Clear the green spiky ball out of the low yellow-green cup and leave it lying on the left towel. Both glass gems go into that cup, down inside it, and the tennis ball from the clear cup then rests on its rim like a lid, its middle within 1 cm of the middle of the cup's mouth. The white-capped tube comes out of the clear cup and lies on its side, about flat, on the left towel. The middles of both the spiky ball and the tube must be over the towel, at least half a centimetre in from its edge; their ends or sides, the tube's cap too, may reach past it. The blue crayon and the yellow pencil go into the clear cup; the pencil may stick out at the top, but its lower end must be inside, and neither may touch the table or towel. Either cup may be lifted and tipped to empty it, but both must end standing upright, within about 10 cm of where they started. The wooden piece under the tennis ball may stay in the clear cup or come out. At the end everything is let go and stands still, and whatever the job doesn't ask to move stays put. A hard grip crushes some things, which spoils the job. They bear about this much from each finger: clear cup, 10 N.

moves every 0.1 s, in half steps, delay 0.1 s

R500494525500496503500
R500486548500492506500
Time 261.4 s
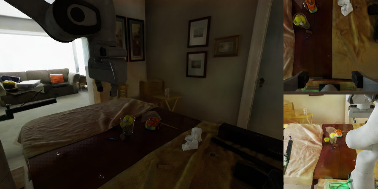C516 R468533365500600498567499426078e383445291

R500502574499486507500
R498524592494480511500
R498548600489478514500
R502550582491482514500
R507556583490482515500
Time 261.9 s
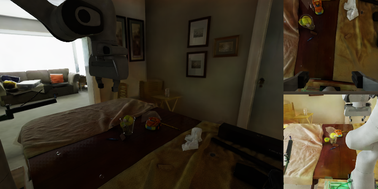C516 R467533375500600497573498432078e388443294

R508556585491482514500
R505556593491478514500
R504546578493482513500
R502548582493482513500
R502550585491480511500
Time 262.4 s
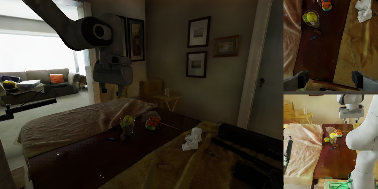C516 R467541389496599491581498441078e402440309

R502554593491478511500
R502546576493482510500
R505550579490480510500
R507554581490478510500
R508558588489476508500
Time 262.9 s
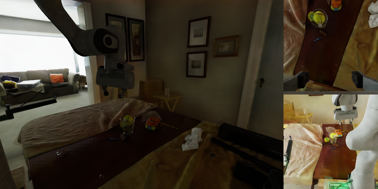C516 R467547402493599487587500450078e411440321

R508548571490480507500
R508552574486480506500
R511552576486478506500
R509556584484474504500
R508546568487478504500
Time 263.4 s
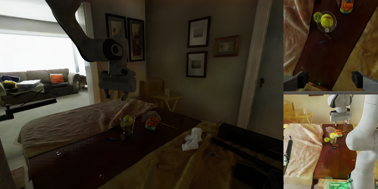C516 R467555415491598482592501460078e420444334

R509550572484478504500
R509552575484476504500
R509556584483474503500
R509548569486480503500
R509554572486480503500
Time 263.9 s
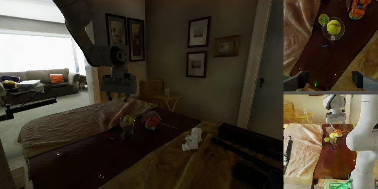C516 R466562428492597475596500471078e427451346

R511556574486478503500
R511560582483474503500
R509550567486478503500
R508558571486478503500
R509564572484476501500
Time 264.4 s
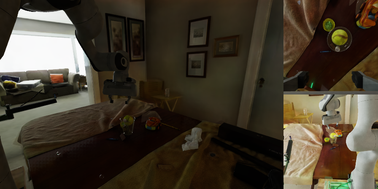C516 R466569440493595469598501482078e433460358

R511568579484474501500
R509558564486480500500
R509564567486480500500
R511568568486478500500
R512572575484474498500
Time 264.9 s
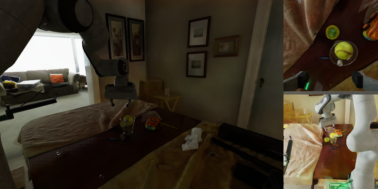C516 R466578450497593463600501493078e435473369

R511560562487478499500
R511566562487480499500
R514568559487480499500
R515564558489480497500
R514562554489482497500
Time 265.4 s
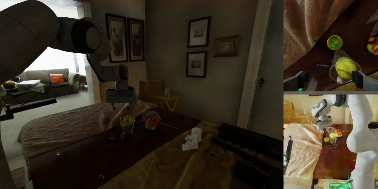C516 R466588460500591458600501504078e436487378

R512552544490484496500
R514546531492488497500
R514540520494490497500
R515536513494492497500
R514532509494492497500
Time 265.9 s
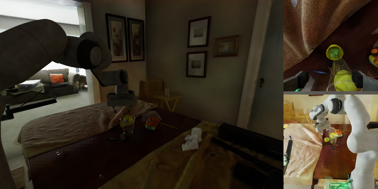C516 R467595466502590456600502508078e435499384

R511530506494492497500
R508530506496492496500
R508532506496492496500
R508530506496492496500
R508524506496494496500
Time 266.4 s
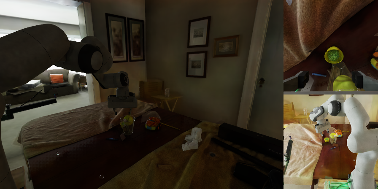C516 R467598466503589455600502509078e435502385

R508518506496494496500
R510514504496494496500
R508512503496494496500
R508512503496494496500
R507512501496494496500
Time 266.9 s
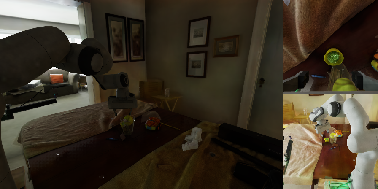C516 R467599467503589455600501509078e435504385

R507512501496494496500
R508512500496494496500
R508512500496494496500
R508512500496494496500
R507512501496494496500
R507512501496494496500
R504512501496494499500
R504510501496496499500
R506508500
R506506500
